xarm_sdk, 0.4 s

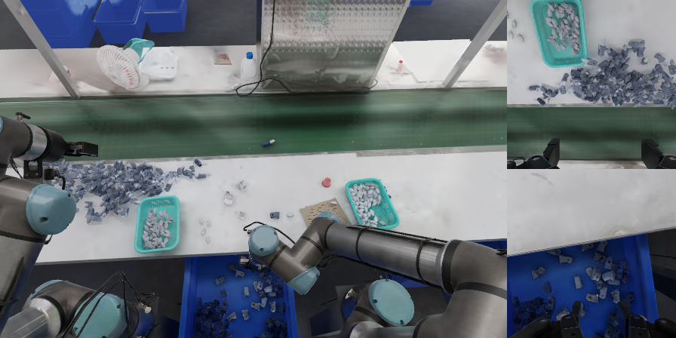R 139 -45 50, -1 0 -100, -17 -98 0, 43. L 381 440 428, 48 -1 -88, 2 100 -1, 87. Camera -93 -2 1047, 54 -4 -84, -5 -100 1
right.set_servo_cartesian([139.4, -44.7, 50.5, 179.9, 0.5, -10.0])
right.set_gripper_position(419)
left.set_servo_cartesian([381.0, 439.6, 428.1, -179.5, 28.6, 179.4])
left.set_gripper_position(848)

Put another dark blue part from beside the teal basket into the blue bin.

right.set_servo_cartesian([140.4, -44.1, 53.2, 180.2, 0.3, -9.9])
right.set_gripper_position(414)
left.set_gripper_position(850)
